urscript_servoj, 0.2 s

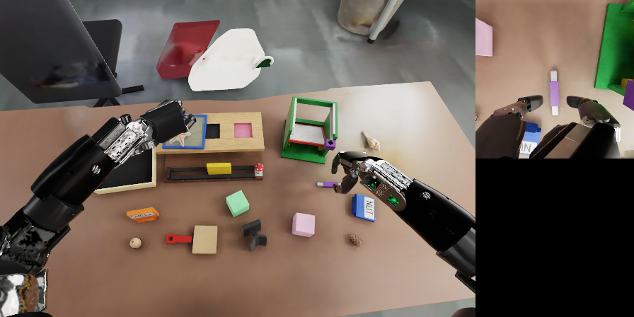R joints -30 -63 24 -98 19 35 37, 359 -318 54, 4 18 -98, 98 -19 0, 32, tips 15 23 149, 1 75 146, -6 34 79, -21 38 75, -39 42 75. L joints -83 42 -49 -73 -82 -26 -10, 511 88 178, 77 -10 -63, 6 -97 22, 74, tips -45 -4 141, -35 91 137, -20 31 71, -5 35 68, 12 40 69. Camera 134 -23 667, 46 -6 -89, -12 -99 0
servoj([-0.5309, -1.1031, 0.4129, -1.7017, 0.3279, 0.6082, 0.6418]) # right
rq_move(171) # right
set_thumb([0.015, 0.023, 0.149]) # right
set_index([0.001, 0.075, 0.146]) # right
set_middle([-0.006, 0.034, 0.079]) # right
set_ring([-0.021, 0.038, 0.075]) # right
set_little([-0.039, 0.042, 0.075]) # right
servoj([-1.4449, 0.7361, -0.8523, -1.2806, -1.4384, -0.4566, -0.1817]) # left
rq_move(61) # left
set_thumb([-0.045, -0.004, 0.141]) # left
set_index([-0.035, 0.091, 0.137]) # left
set_middle([-0.020, 0.031, 0.071]) # left
set_ring([-0.005, 0.035, 0.068]) # left
set_little([0.012, 0.040, 0.069]) # left

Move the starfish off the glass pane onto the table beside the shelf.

rq_move(153) # right
set_thumb([0.015, 0.023, 0.148]) # right
set_index([0.001, 0.074, 0.146]) # right
servoj([-1.4898, 0.7767, -0.9389, -1.2892, -1.5427, -0.5711, 0.0140]) # left
rq_move(45) # left
set_thumb([-0.045, -0.003, 0.141]) # left
